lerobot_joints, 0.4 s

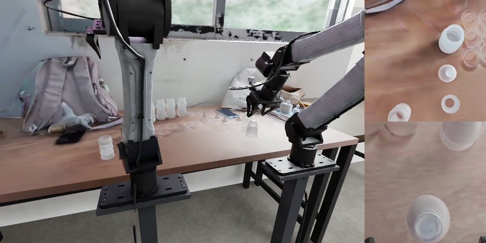R joints 1 53 35 -43 -1 0, 229 -226 107, 48 1 -88, 2 -100 -1, 63. L joints 14 76 99 -83 6 11, 274 281 328, 52 3 -86, 2 -100 -2, 98. Camera -369 230 324, 91 -23 -34, -24 -97 0
{"right_j1.pos": 0.5, "right_j2.pos": 53.4, "right_j3.pos": 35.3, "right_j4.pos": -43.4, "right_j5.pos": -0.5, "right_j6.pos": 0.0, "right_grip.pos": 64, "left_j1.pos": 13.6, "left_j2.pos": 75.7, "left_j3.pos": 99.4, "left_j4.pos": -83.1, "left_j5.pos": 5.6, "left_j6.pos": 11.3, "left_grip.pos": 100}

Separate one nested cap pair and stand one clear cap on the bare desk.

{"right_j1.pos": 0.2, "right_j2.pos": 62.9, "right_j3.pos": 25.7, "right_j4.pos": -26.9, "right_j5.pos": -0.1, "right_j6.pos": 0.1, "right_grip.pos": 63, "left_j1.pos": 13.6, "left_j2.pos": 75.7, "left_j3.pos": 99.4, "left_j4.pos": -83.1, "left_j5.pos": 5.6, "left_j6.pos": 11.3, "left_grip.pos": 100}
